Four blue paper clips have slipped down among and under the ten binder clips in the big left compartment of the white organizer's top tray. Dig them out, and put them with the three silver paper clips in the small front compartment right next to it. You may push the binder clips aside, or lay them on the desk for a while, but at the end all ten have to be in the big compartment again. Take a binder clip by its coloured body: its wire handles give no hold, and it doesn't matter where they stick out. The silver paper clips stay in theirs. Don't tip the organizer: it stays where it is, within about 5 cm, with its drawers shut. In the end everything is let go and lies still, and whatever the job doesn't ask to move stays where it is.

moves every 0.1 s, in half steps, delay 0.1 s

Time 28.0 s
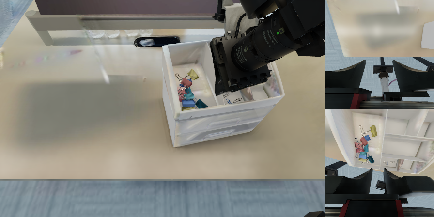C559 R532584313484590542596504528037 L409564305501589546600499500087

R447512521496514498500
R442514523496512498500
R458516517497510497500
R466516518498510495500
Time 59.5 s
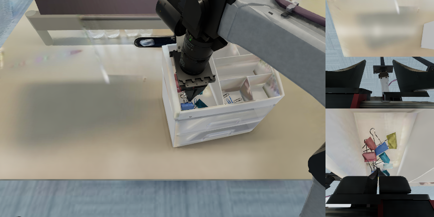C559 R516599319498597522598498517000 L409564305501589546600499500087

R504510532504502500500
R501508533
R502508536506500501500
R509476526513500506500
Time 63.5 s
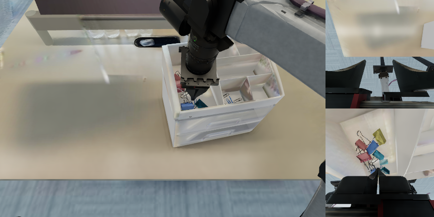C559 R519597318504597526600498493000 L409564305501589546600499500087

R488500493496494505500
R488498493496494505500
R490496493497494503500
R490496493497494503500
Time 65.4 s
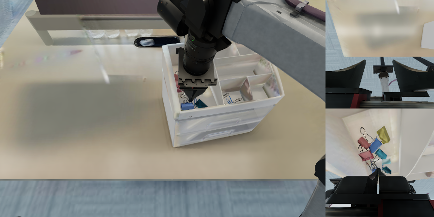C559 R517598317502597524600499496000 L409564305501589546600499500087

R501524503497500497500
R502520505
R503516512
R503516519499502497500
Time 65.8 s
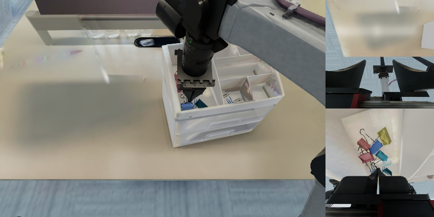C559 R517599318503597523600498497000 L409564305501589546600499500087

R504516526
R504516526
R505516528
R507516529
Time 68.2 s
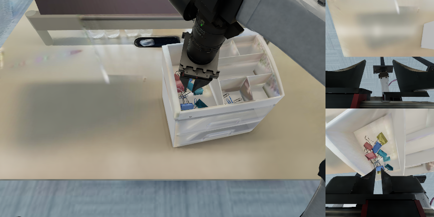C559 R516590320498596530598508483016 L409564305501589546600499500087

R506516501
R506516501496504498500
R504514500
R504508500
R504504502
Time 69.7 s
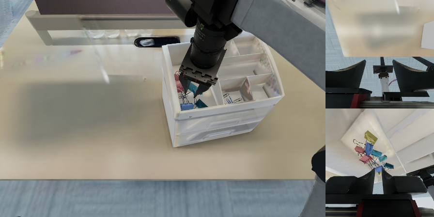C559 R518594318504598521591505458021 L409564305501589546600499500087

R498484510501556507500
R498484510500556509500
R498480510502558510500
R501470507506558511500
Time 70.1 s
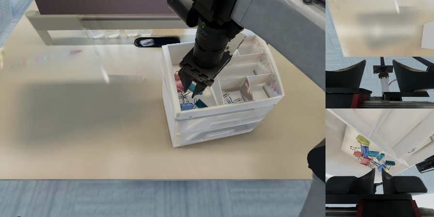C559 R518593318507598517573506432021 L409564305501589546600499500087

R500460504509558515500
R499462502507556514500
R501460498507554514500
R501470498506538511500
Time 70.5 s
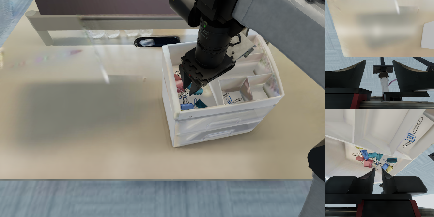C559 R517593319508598515554509417021 L409564305501589546600499500087

R500476500506524507500
R502484494503512503500
R502490494500506500500
R502494494
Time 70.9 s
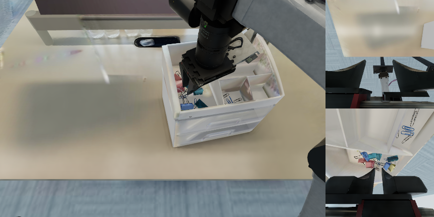C559 R516593319508599514540510409021 L409564305501589546600499500087

R500500496498500499500
R500504496497498497500
R500504496
R500504496
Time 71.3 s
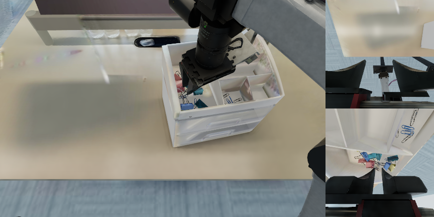C559 R516593320508599514539510408021 L409564305501589546600499500087

hold
R500496496
R500496496
R500496496
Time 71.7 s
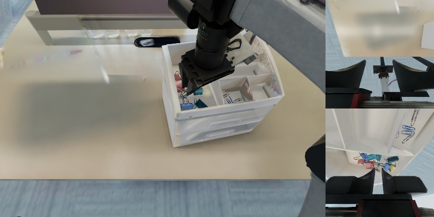C559 R516594320508599513539509408021 L409564305501589546600499500087

R498496499
R497494501
R497494501
R498494504
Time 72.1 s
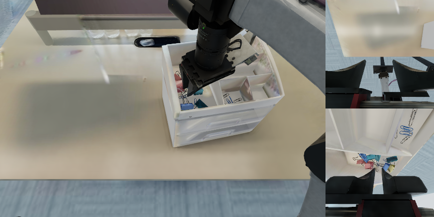C559 R517594319509599512539508408021 L409564305501589546600499500087

R501496503
R501496503
hold
hold
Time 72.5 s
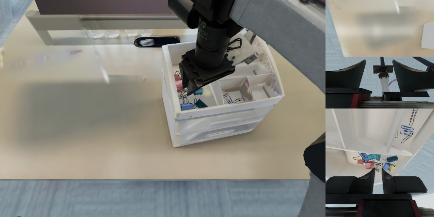C559 R516593319509599513539508408021 L409564305501589546600499500087

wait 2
R498512499497500497500
R494524498495500496500
R494536499492500494500
R494544499488500493500
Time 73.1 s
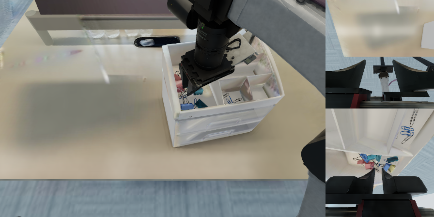C559 R517594320510599512539507408021 L409564305501589546600499500087

R494548498488500493500
R494544499490500493500
R497526497493500495480
R498520495495500496480
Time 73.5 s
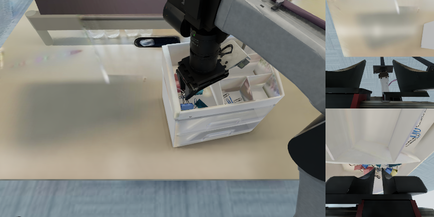C559 R516600320513599507539501408015 L409564305501589546600499500087

R496518498496500498492
R496518498
R496518498
R496518498
R498496495502500501496
R499472493507500505496
R502454490512500507496
R503434488517500512496
R506434487517500512496
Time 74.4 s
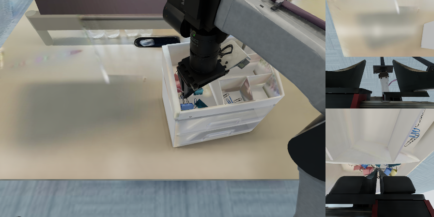C559 R516599320513599507540502408006 L409564305501589546600499500087

R509436489515502511496
R508452491510502507496
R506464492508502506496
R506466492507502505496
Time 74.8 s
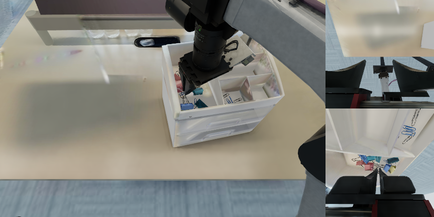C559 R516595319510599511540506408006 L409564305501589546600499500087

R506466492507502505496
R506466492507502505496
R506468492507500505496
R505472493507500505496
R504486495
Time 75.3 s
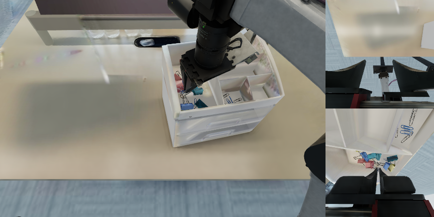C559 R516592319508599514539510408006 L409564305501589546600499500087

R503502497
R503510499
R501510498
R500508500
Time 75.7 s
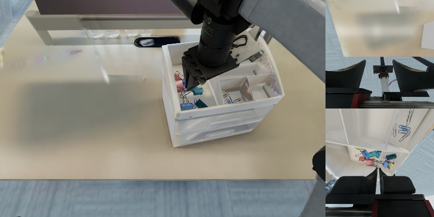C559 R517590319507599515539511409006 L409564305501589546600499500087

R500508500
R499506502
R500506500
R499506502
R499506502
R499504502
R499504502
R524490491502500496496
R548478479505500493496
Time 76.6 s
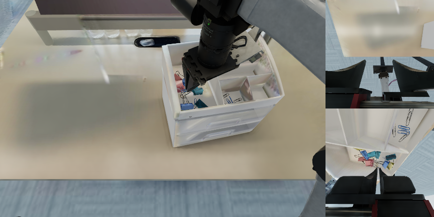C559 R517591318508599515539510409006 L409564305501589546600499500087

R559464473509500493496
R575442478518500493496
R588438483521500492496
R596446485518498488496
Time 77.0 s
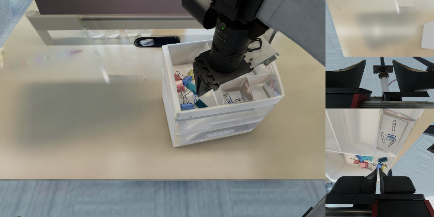C559 R525588314512598516539510409006 L409564305501589546600499500087

R574464491514498488496
R574480499511498485496
R583492505511500481496
R581494509511502481496
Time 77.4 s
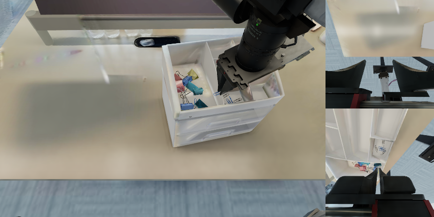C559 R536585312518596520540511409006 L409564305501589546600499500087

R562514518509502480496
R540534524504502480496
R531546524500502480496
R523546523495502482496
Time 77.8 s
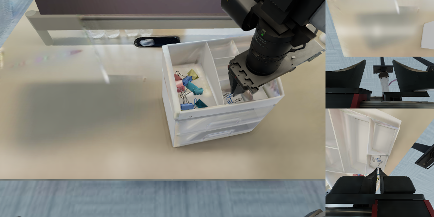C559 R544589314527594521539509409006 L409564305501589546600499500087

R515546520491502485496
R513534516494502489496
R509524515495500491496
R509518515497500492496
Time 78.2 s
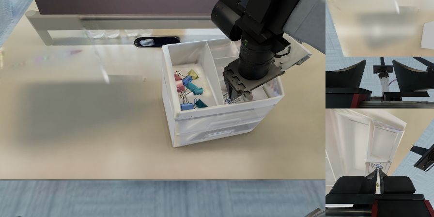C559 R545595315532593516539502408006 L409564305501589546600499500087

R508514512498500495514
R508508512500500496511
R509500510502500496508
R509500510
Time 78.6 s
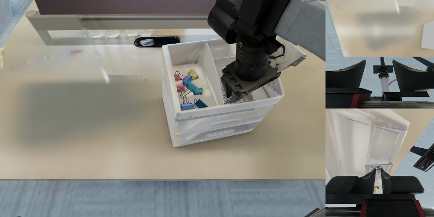C559 R545597316534593514539499408017 L409564305501589546600499500087

R509500510
R509500510
R507480505508500501500
R504458500515500505500
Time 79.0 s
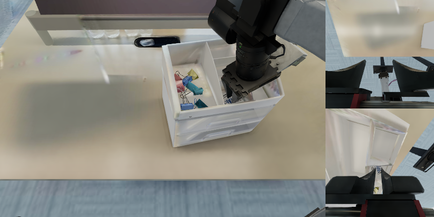C559 R546598316535593514539499408017 L409564305501589546600499500087

R501460498515500506500
R501460498515500506500
R500466500513500506500
R500472500511500505500
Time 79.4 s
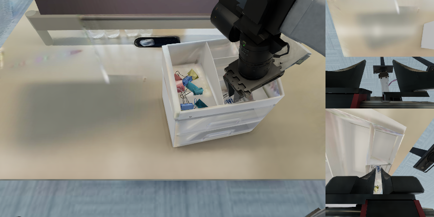C559 R547596316535593516539501408017 L409564305501589546600499500087

R498474499511500505500
R498474499511500505500
R498478499507500503500
R498488499
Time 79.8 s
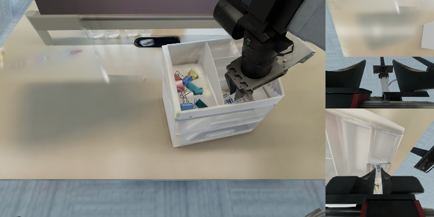C559 R547594316533592519539504408017 L409564305501589546600499500087

R497496501
hold
hold
hold
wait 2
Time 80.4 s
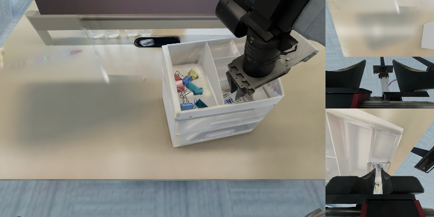C559 R547593316533592520539506408017 L409564305501589546600499500087

hold
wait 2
R491490500502488501500
R485478500502478501500
R475472498502464501500
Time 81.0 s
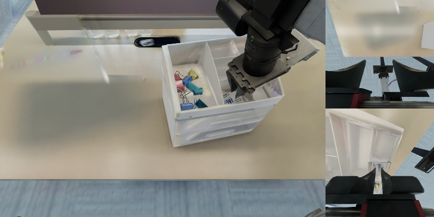C559 R546592317532592521541507409017 L409564305501589546600499500087

R462470497502454501500
R464466493500446500500
R469460495499444502500
R464478498496440500484
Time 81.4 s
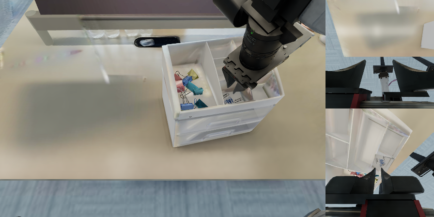C559 R543587317528592529558508419017 L409564305501589546600499500087

R457498499490438498484
R445516496488436497495
R437528499488438497500
R434536497486438496500
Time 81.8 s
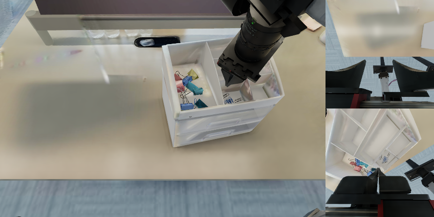C559 R538584318520591535578507438000 L409564305501589546600499500087

R435538494486438496500
R440534494488442497500
R446532494490448498500
R455532494488456497500
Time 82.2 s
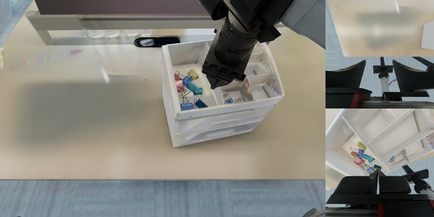C559 R530586318512592538591505459000 L409564305501589546600499500087

R461532494489464500500
R463530495491472500500
R466528494491476500500
R466530492491478500500
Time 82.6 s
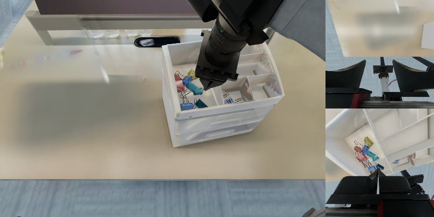C559 R526587319506592539597504474000 L409564305501589546600499500087

R470530494491480500500
R477532497489486500500
R486536498487492499500
R487534499489494500500
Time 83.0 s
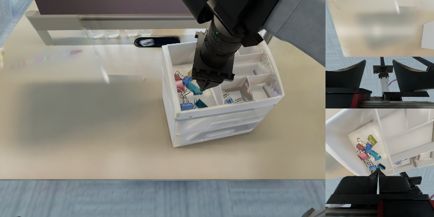C559 R523588318504592539598504481000 L409564305501589546600499500087

R487528499491494500500
R488524497491494500500
R488524497491494500500
R488524497491496500500
R488524497491496500500
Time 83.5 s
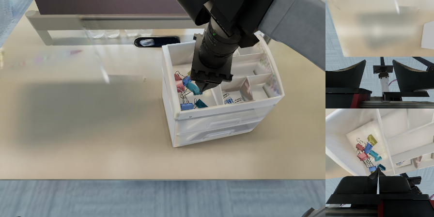C559 R523589319504593538598503482000 L409564305501589546600499500087

R490520498493496501500
R493512497
R497506497
R501506498
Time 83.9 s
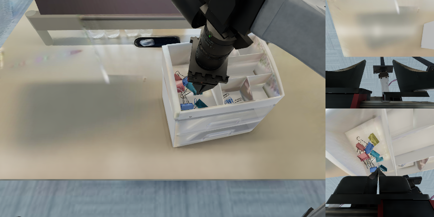C559 R522591319503594535599503483000 L409564305501589546600499500087

R501506498
R501506498
R503506499
R503504499
hold
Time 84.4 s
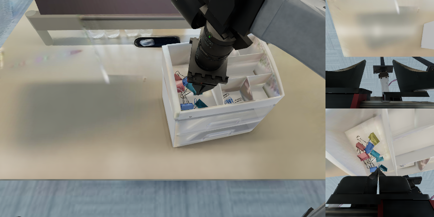C559 R521592318503594534599503484000 L409564305501589546600499500087

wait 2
R500514500497500497500
R498528499493500495500
R497532501493500495500
R497526501493500495500
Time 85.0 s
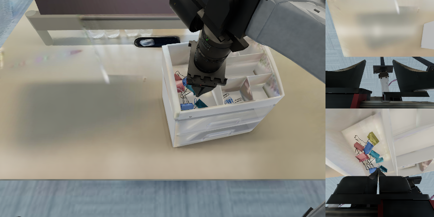C559 R521595318504595532599501484000 L409564305501589546600499500087

R498512499497500497524
R498502499500500500524
R498496499502500501518
R498496499
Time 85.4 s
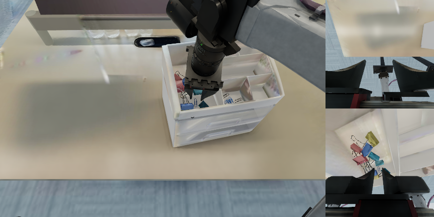C559 R521597319506595530599499484024 L409564305501589546600499500087

R498496499
R498494499
R498504499499500497500
R497514501497500497500
R497526503493500495500
R497534503492500492500
R498526504493500495476
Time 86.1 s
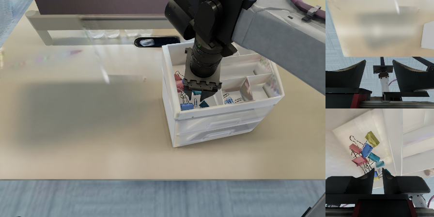C559 R521599319507596529599498484024 L409564305501589546600499500087

R499522502495500496476
R502522501494502493490
R502522501493502495495
R502522501493502495495
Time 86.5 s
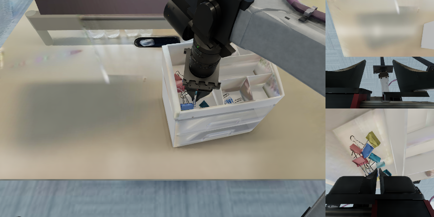C559 R521599319506596529599498484006 L409564305501589546600499500087

R502522501493502495495
R503496499500502500495
R504472495507502503495
R507454494510502507495
R508436491515502511495
R508434491515502511495
R508436491515502511495
R508450492512502507495
R507462494510502507495
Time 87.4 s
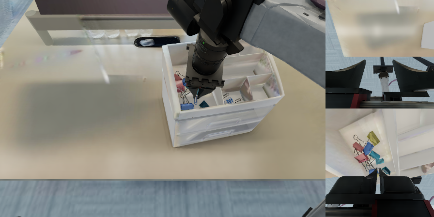C559 R521595318504595532599501484006 L409564305501589546600499500087

R507464494508502506495
R507464494508502506495
R507464494508502506495
R504468495507502505495
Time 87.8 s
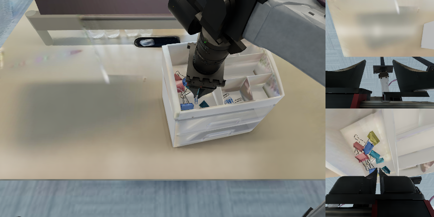C559 R521594318503594533599502484006 L409564305501589546600499500087

R503480497
R502492501
R498498504
R498498504
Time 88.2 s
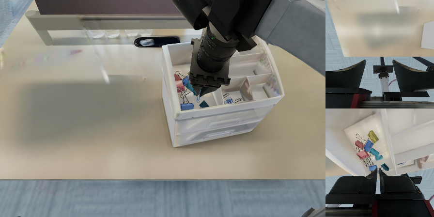C559 R522591317502594535599504484006 L409564305501589546600499500087

R498498504
R498498504
R498498504
R498498504
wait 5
R521484502509490500496
R542466503515482500496
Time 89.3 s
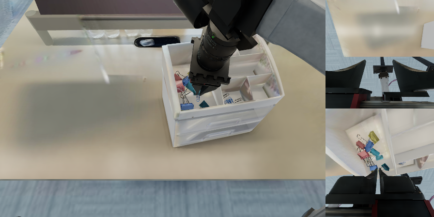C559 R522590317502593536599504484006 L409564305501589546600499500087

R566452498522472499496
R587450496524466495496
R566470494516470494496
R562502492511468490496
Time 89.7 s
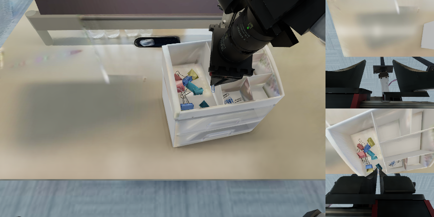C559 R530581319496588548600508494006 L409564305501589546600499500087

R566528494509464489496
R575554489506466487496
R569562486503468488496
R540550483500472491496
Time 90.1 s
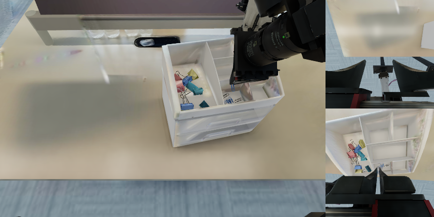C559 R542584320494583555600503506006 L409564305501589546600499500087

R516558487489480491496
R498562495483484493496
R496568500481490494496
R496564500480492496496
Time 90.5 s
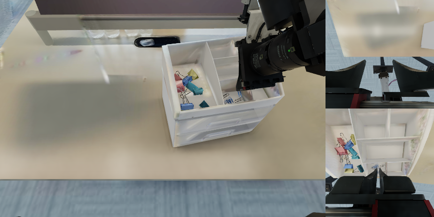C559 R545589320494584554599499514006 L409564305501589546600499500087

R497558497482494497496
R498550495484496497496
R501544494486496498514
R501540494487496499511
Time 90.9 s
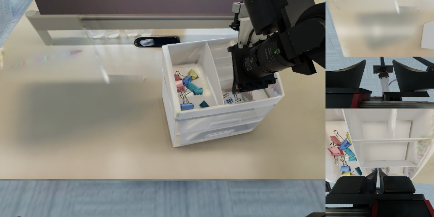C559 R545593321495587550599497515007 L409564305501589546600499500087

R501534494489496500508
R501532492489496500500
R501532492489496500500
R501530492491496500500
